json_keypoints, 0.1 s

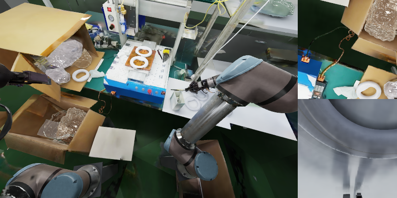R 548 -469 24, 15 72 -68, -98 21 0, 9. L 368 358 424, 49 -2 -87, 1 100 -2, 88. Camera 73 -1 760, 48 -13 -87, -13 -99 8
{"right": {"points": [529.1, -555.2, 105.4, 561.8, -472.4, 23.6, 533.6, -466.3, 23.6]}, "left": {"points": [309.3, 360.6, 528.6, 368.4, 412.2, 423.1, 367.6, 304.7, 424.8]}}

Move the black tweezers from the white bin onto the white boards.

{"right": {"points": [529.6, -555.3, 104.8, 559.2, -472.0, 22.8, 536.5, -467.2, 22.9]}}
